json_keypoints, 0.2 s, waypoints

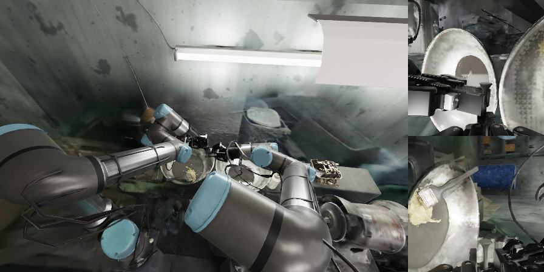R 398 -49 168, 17 91 -37, 1 38 93, 24. L 425 -37 170, 0 -67 -74, 7 74 -67, 5. Camera -122 -42 847, 68 3 -73, 7 -100 2
{"right": {"points": [377.0, -158.4, 212.7, 397.8, -57.2, 147.9, 398.1, -40.7, 188.5]}, "left": {"points": [425.5, 42.7, 259.7, 425.9, -28.3, 162.1, 424.1, -46.6, 178.6]}}

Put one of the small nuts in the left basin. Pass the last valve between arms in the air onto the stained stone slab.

{"right": {"points": [371.7, -201.9, 235.0, 391.0, -105.4, 162.8, 391.3, -85.9, 202.5]}, "left": {"points": [428.0, 88.6, 263.8, 428.5, 23.0, 162.8, 427.3, 7.2, 175.0]}}
